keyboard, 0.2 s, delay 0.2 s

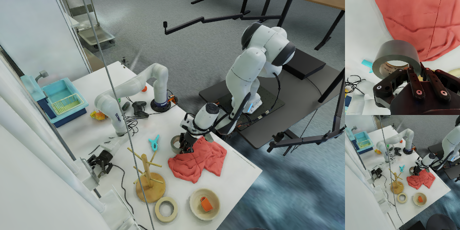R 50 951 551, -39 91 -12, 33 2 -94, 20. Camera 1049, 0 76 65, 100 0 0

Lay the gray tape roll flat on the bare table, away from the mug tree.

> d1 w30 e6 x20
